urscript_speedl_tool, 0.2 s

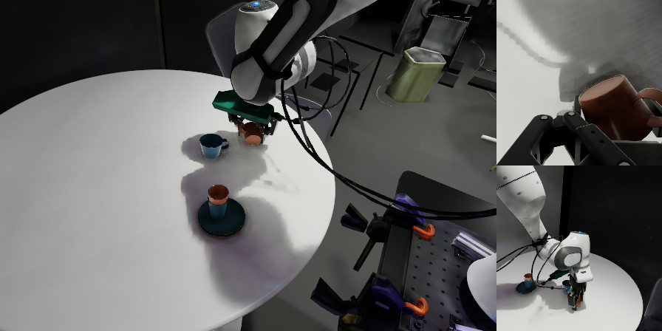R 59 506 670, 6 99 11, -91 1 41, 64. Camera 519, 7 68 73, 100 -10 0

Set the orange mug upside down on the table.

speedl(in_tool([0.009, -0.003, 0.001, -0.01, -0.72, 0.00]), a=5)
rq_move(69)
